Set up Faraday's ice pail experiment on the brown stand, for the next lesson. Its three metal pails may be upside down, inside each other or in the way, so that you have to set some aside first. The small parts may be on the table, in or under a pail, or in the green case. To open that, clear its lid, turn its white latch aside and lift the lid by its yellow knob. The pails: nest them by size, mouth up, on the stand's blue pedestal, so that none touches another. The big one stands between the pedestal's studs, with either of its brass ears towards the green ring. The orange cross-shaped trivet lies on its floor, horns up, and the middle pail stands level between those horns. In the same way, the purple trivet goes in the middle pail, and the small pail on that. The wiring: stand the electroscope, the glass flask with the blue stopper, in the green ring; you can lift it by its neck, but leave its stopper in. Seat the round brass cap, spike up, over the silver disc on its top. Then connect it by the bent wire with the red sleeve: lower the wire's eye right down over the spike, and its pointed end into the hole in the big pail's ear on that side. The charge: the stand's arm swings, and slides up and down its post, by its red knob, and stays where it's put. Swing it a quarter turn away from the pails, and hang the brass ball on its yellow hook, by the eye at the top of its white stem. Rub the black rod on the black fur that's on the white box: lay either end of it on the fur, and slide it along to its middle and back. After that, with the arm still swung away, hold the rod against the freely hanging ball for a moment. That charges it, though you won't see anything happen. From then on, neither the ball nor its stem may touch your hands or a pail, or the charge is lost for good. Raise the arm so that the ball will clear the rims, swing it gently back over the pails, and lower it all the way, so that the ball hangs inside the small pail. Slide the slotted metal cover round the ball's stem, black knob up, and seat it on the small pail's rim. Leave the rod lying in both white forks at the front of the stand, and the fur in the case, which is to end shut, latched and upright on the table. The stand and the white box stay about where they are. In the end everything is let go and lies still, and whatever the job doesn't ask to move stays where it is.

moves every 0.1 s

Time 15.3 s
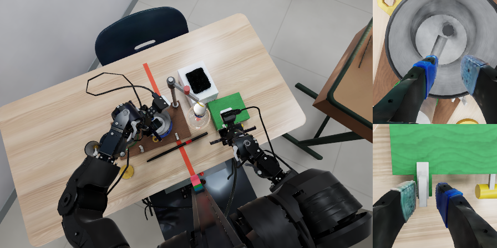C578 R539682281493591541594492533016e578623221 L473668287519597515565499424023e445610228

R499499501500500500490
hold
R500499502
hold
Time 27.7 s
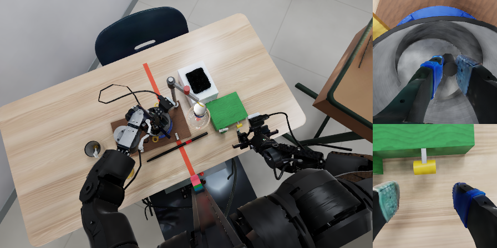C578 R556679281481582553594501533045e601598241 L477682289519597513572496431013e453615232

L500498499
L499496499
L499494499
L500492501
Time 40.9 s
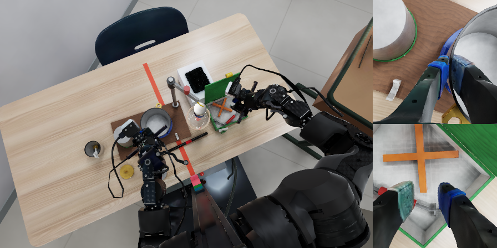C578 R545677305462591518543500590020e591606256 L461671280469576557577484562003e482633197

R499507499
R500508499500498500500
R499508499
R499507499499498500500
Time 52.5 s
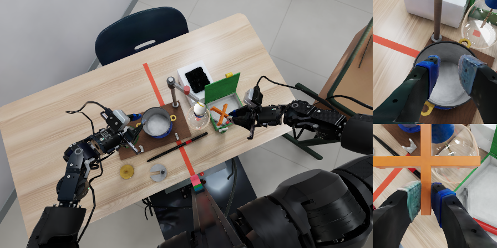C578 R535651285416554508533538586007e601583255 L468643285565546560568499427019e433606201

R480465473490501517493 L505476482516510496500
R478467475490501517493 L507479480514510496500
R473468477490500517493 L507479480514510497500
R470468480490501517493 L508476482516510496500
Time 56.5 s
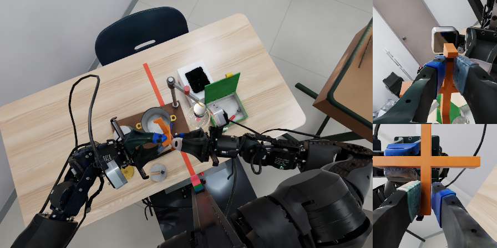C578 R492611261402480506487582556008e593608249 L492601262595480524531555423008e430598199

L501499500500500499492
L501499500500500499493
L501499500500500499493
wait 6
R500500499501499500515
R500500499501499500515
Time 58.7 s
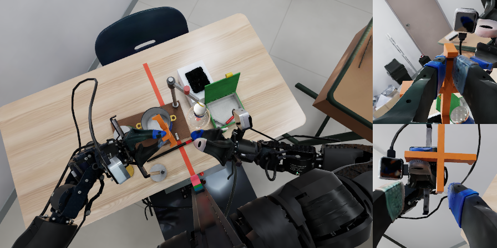C578 R505611263405473518486583553036e599599246 L491603265593483532536550422007e430598198

R512503507491515510514 L494516510485487503493
R512503507491515510520 L494516509485488503493
R512504508491515510514 L494516509485488504493
R512504508491515510519e495512489 L494516510485488504493
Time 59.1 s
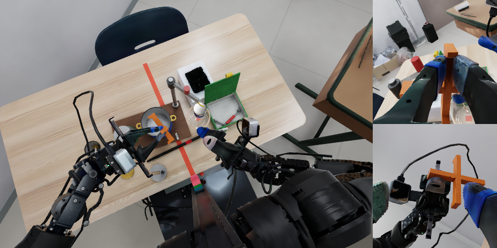C578 R510612267419462544484588545066e598605238 L488610271585499553550534420007e429596194

R512504507491515510513e494511490 L494516510485487503493
R511504506492514509520 L494516510486487503493
R511504507492515509514 L495517509485488503493
R512504506491515510511 L495516509485488503493
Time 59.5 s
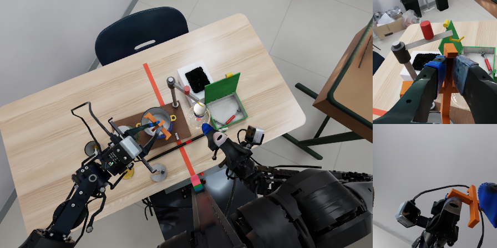C578 R515613270436458565480590539089e595610233 L485618276573516567564520426007e429595193

R512504506491515510505 L495515509486488504493
R512505506491514509500e490511490 L495515509486489504493
R512505506492515510500e490511492 L496514510486489503493
R506502503496508506500 L497513511486488503493
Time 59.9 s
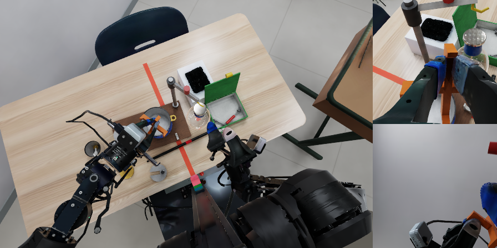C578 R520615272456459580474591532092e591614228 L481626280557536574576509436007e429595194

L499513510487489502493
L499513510487490502493
L499514510486490503493
L499514511486490503493
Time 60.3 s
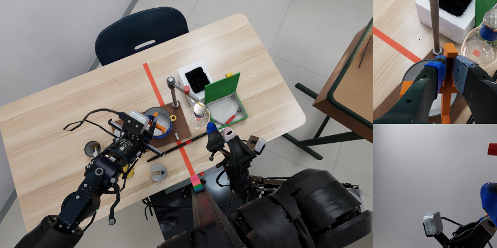C578 R520615272457459581474591532092e591614227 L479633284542554573586501449007e430598200

L499514511486490503493
L499516511486490503493
L500517511486491503493e509515524
Re501500506 L500519511485491504493e511515526
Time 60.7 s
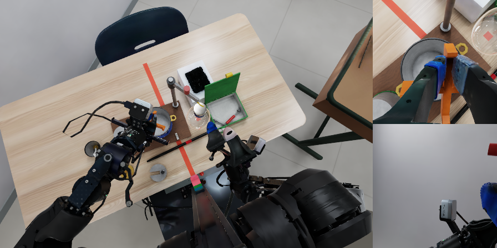C578 R520615272458459581474591532092e591614228 L476641287528571564593496464007e432602209

Re501500507 L500519512486491503493
L501521511485492504493
L499522511484492504493
L500522511485494504493
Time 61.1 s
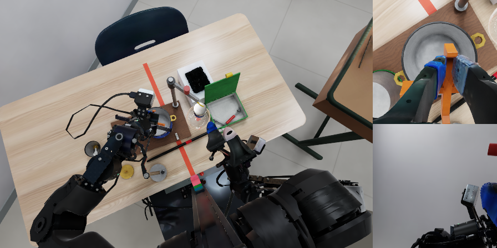C578 R520615272457459581474591532092e591614229 L474651290515586549597495478007e437606220

L500523511484493504493
L500525510483493504493e523509528
L501524510484493504493e526509528
L503523508488495503493
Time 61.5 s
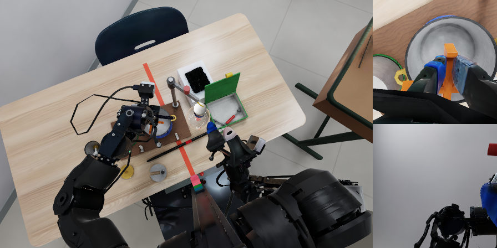C578 R520615272457459581474591532092e591614229 L472661293505596529599497490007e444608230

L504521505491498502493
L502517504494499502493
L501511503496499501493
L502509502
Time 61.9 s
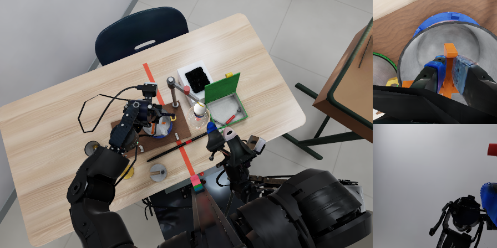C578 R520615272457459581474591532092e591614229 L472668294503598521600498493007e449610234

L502508501e508507500
L502508500e508508499
L503509499
L503509499
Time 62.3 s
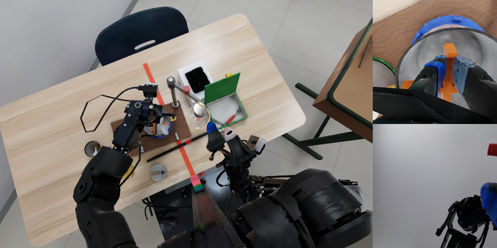C578 R520615272457459581474591532092e591614229 L472671295503598521600499493007e451612234

L502508500
L502506500
L501503499
hold
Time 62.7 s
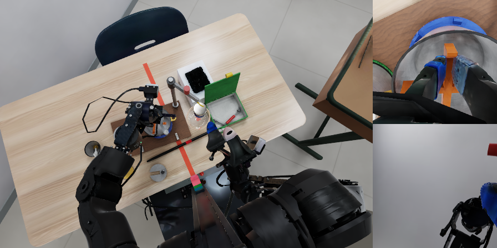C578 R520615272457459581474591532092e591614229 L472673295503598521600498493007e452613234

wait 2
L502504501
L504507501499501499493
L505509501498502499493
L505509501
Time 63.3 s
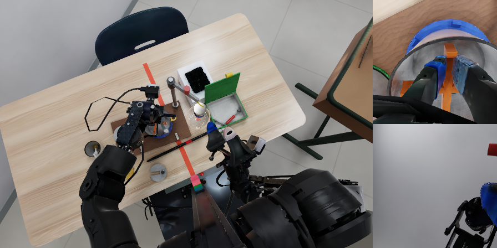C578 R520615272457459581474591532092e591614229 L473675295504598520600498492007e454613235

L505509501
L504510500
L502510499
L501509499
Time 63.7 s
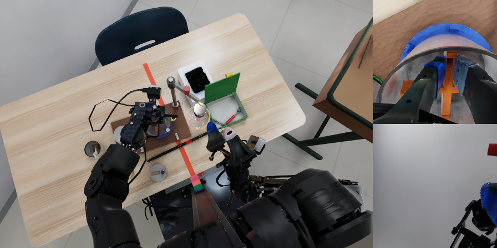C578 R520615272457459581474591532092e591614229 L473679295504598520600497492007e456614235

L501507499
L501506499
L502507499
L501507499
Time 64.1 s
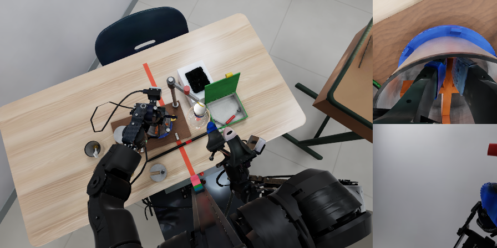C578 R520615272457459581474591532092e591614229 L473681295504598520600497492007e457614235

L501504499
hold
L501500501500501499514
L501500501500501499506
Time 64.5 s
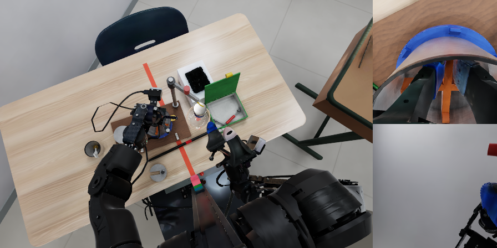C578 R520615272457459581474591532092e591614229 L474682295505598520600497491012e457615235

hold
hold
hold
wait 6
L500483497
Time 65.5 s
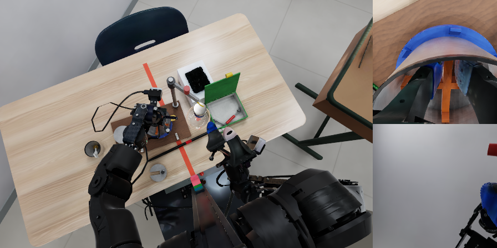C578 R520615272457459581474591532092e591614229 L474682295505598519600497491013e456614235

L500466495
L491456495504501500529
L481455493507501500529
L471472485510502499540
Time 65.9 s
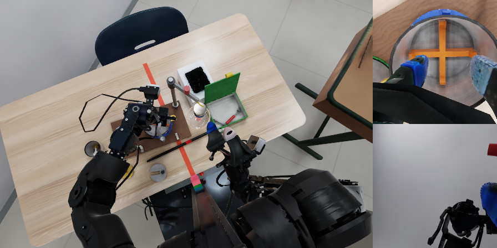C578 R520615272457459581474591532092e591614229 L473666293508596526599496486046e448612229

L464489480513503498540
L467501477509502499540
L467506474508502499522
L468503476512504497508
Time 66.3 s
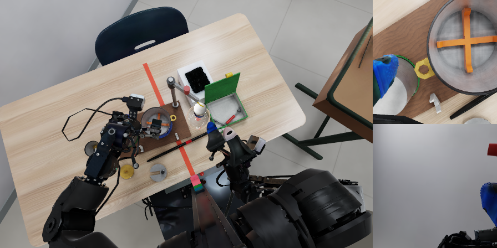C578 R520615272457459581474591532092e591614229 L463663287514589543597495478091e438610214

L468505475509502498500
L467508474508501499500e491493460
L468508475510503498500e493491462
L470511475508502499500
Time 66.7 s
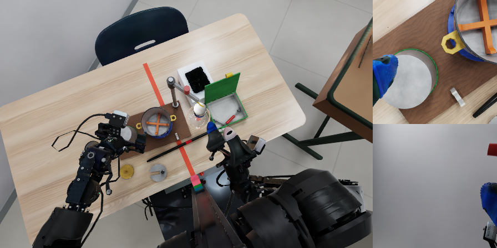C578 R520615272457459581474591532092e591614229 L453664279522580556596494472092e434607200

L469513476507502500500
L472512479508503500500
L473512480506502501500
L478510483505501500500
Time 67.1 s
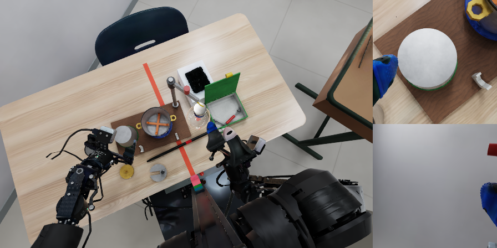C578 R520615272457459581474591532092e591614229 L445667274526573564594496467092e433604193

L486507489
L489508492502500501500
L491507495503502500500
L490509494502501500500
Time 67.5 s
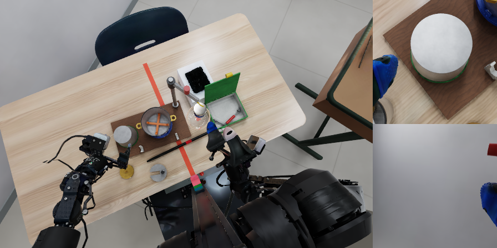C578 R520615272457459581474591532092e591614229 L439670271527568568594497465092e433604192

L493507496502501500500
L496507496502502500500
L496507496502501500500
L495507496502501500500
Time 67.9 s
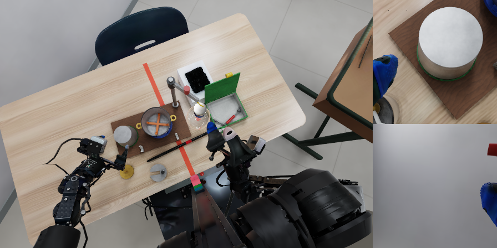C578 R520615272457459581474591532092e591614229 L437671270528565570593498464092e434605192

L497507496
L498505497
L501502499
L501502499
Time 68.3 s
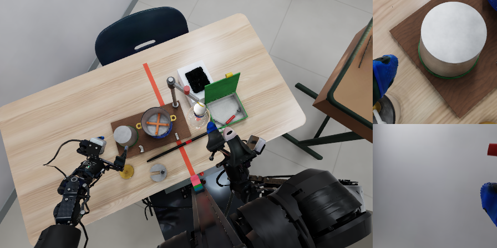C578 R520615272457459581474591532092e591614229 L436673270529565571593499464092e434606193

L501502499
hold
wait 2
L506508509
L512517519
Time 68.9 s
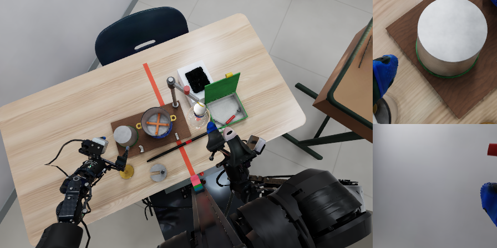C578 R520615272457459581474591532092e591614229 L438676270529566570593498463092e435607194

L514517523
L511513523
L506508517
L504505513
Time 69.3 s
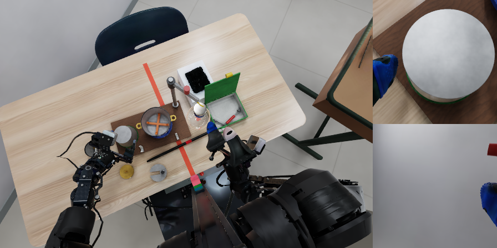C578 R520615272457459581474591532092e591614229 L441682277529566569593498463092e438613201

L501501508
L500499504
L500498502502500500460
L499498502501500500460
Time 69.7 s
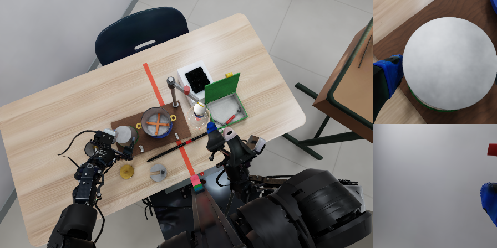C578 R520615272457459581474591532092e591614229 L442682278529565570593498463076e439614202

L499499501500500500474
L500499501500500500479
L500499501500500500479
L499499501500500500479
L499493500
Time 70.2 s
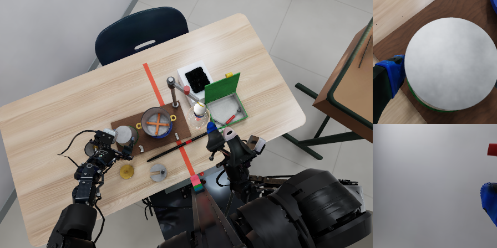C578 R520615272457459581474591532092e591614229 L442681278529565570593498463074e438613201

L500486500
L499474500
L496465501
L495475500
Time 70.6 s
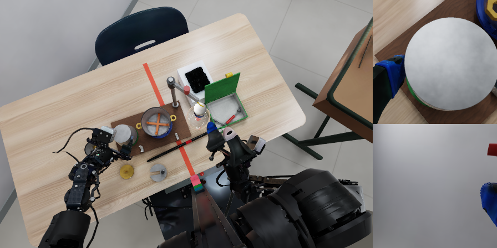C578 R520615272457459581474591532092e591614229 L443673278530566569592497462074e436610198

L494490500
L496498500
L498498501
L499498501
L498498501
L498498501
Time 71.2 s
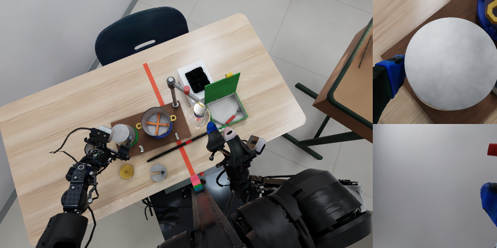C578 R520615272457459581474591532092e591614229 L442672278530566569593498462074e435609197

L498498501
L499499500
L500499500
hold
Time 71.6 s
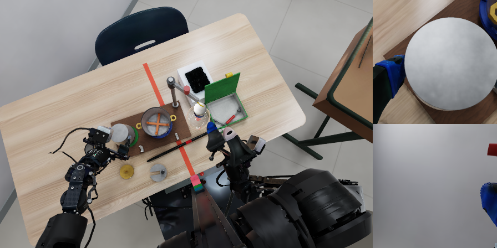C578 R520615272457459581474591532092e591614229 L441671278529565570593498463074e435608196

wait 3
R498499497502496497500 L500490489502499495490
R495498494504493495500 L499480478503498491490
R494498492504491494500 L496477470502498490490
R496498495502494497500 L496488478500499494490
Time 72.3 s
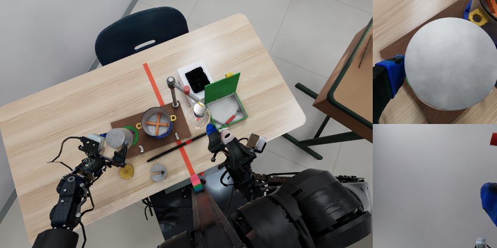C578 R519615270449459576477591534092e593612231 L442664273534558574593490465074e433603191

R496498494503493496500 L500487480500499493490
R493497491505490494500 L505478478502499488490
R494497492505491494500 L504479477502499489490
R493497491505489494500e506489520 L505480479502498488490
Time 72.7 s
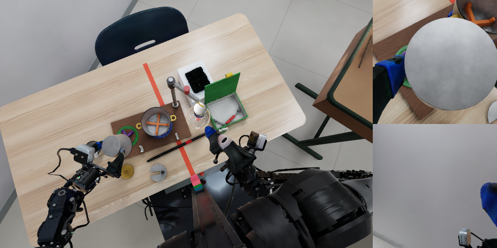C578 R516614267436459566480591537092e596608236 L443655265540549577591477467074e432596184

R492497489506486493500e507486523 L514476480503498484490
R491496489507485492500 L519475484503498483490
R491495489507486491500 L521477487502499483490
R492495488506486492500 L525478492503499482490
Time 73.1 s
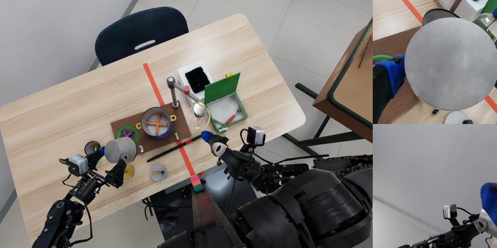C578 R513613263420463547483589542092e598602243 L450644261547533582585458468074e431589181

R492496488506486492500 L527479495503498481490
R495498493504492495500 L530480497503499481490
R498498498501497499500 L530480498504499481490
L530479499504499481490
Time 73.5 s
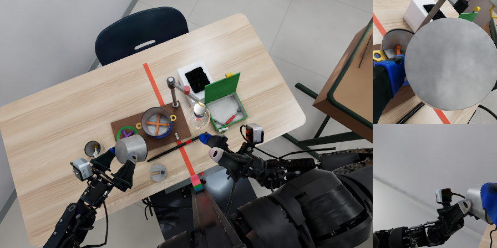C578 R512612261414466537484588544092e599599246 L460635260551515585573440467074e431588180

L531479499504499481490
L532479499505499480490
Re499499506 L532479500504498480490
Re498499507 L531479500504498480490
